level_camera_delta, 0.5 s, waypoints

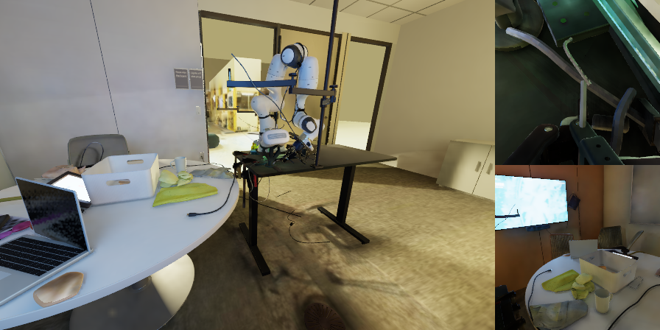R 255 334 1207, -69 72 -2, -2 1 100, 44. Camera 445, 0 30 96, 100 0 0

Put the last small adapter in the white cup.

R503501498500500499496
